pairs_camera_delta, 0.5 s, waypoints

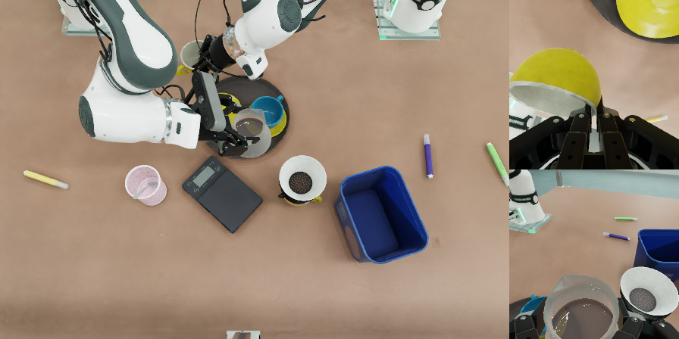R -7 -100 855, 79 -4 61, 28 91 -30, 74. L -157 -274 1028, -64 13 75, 4 99 -13, 7. Camera 1038, 0 -32 -95

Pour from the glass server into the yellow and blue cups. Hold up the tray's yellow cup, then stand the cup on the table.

R: position x=-1 y=-1 z=-3 rotation rx=-0.1 ry=+0.1 rz=-0.2 grip=-40 | L: position x=-80 y=-4 z=+75 rotation rx=-0.4 ry=+0.1 rz=+0.2 grip=-7
